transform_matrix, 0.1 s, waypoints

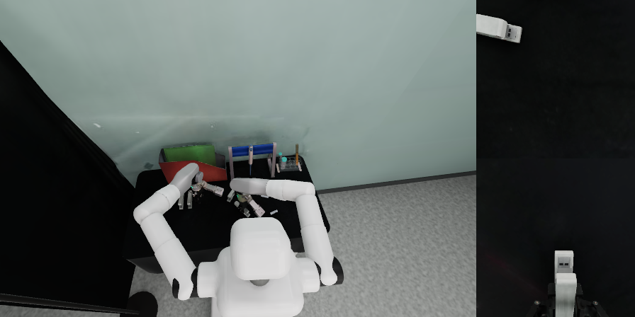R 419 -2 65, -6 -6 -100, -64 77 -1, 20. L 504 262 85, 1 1 -100, -94 34 0, 44. Camera -119 52 1247, 62 -3 -79, -7 -100 -2
right matrix: -0.768 -0.638 -0.058 0.419 -0.635 0.770 -0.064 -0.002 0.086 -0.013 -0.996 0.065; gripper: 0.020
left matrix: -0.336 -0.942 0.008 0.504 -0.942 0.336 0.012 0.262 -0.014 -0.003 -1.000 0.085; gripper: 0.044

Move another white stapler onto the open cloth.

right matrix: -0.594 -0.803 -0.059 0.406 -0.800 0.597 -0.069 -0.006 0.091 0.007 -0.996 0.063; gripper: 0.000
left matrix: -0.116 -0.993 -0.004 0.498 -0.993 0.116 0.007 0.243 -0.006 0.005 -1.000 0.083
